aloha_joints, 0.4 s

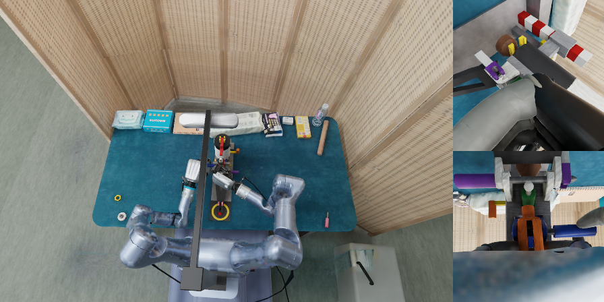R joints 77 -98 155 87 -68 -90 -278, 418 -3 196, 91 2 -41, -1 100 3, 28, tips -9 103 116, -23 124 146, -29 85 92, -45 83 82, -60 78 70. L joints -38 -120 -10 -67 80 92 22, 424 57 176, 50 -70 -51, 70 -2 71, 14, tips -3 96 109, 16 110 141, 19 65 66, 34 65 59, 50 71 53. Camera -83 -48 1322, 46 2 -89, 5 -100 0
[-0.664, -2.098, -0.179, -1.162, 1.404, 1.614, 0.377, 0.15, -0.003, 0.096, 0.109, 0.016, 0.110, 0.141, 0.019, 0.065, 0.066, 0.034, 0.065, 0.059, 0.050, 0.071, 0.053, 1.344, -1.715, 2.701, 1.520, -1.191, -1.569, -4.860, 0.29, -0.009, 0.103, 0.116, -0.023, 0.124, 0.146, -0.029, 0.085, 0.092, -0.045, 0.083, 0.082, -0.060, 0.078, 0.070]

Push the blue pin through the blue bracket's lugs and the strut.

[-0.680, -2.099, -0.184, -1.192, 1.391, 1.612, 0.433, 0.00, -0.003, 0.095, 0.109, 0.016, 0.110, 0.141, 0.019, 0.065, 0.066, 0.034, 0.065, 0.059, 0.050, 0.071, 0.053, 1.345, -1.715, 2.698, 1.521, -1.197, -1.571, -4.859, 0.00, -0.009, 0.103, 0.116, -0.023, 0.124, 0.146, -0.029, 0.085, 0.092, -0.045, 0.083, 0.082, -0.060, 0.078, 0.070]
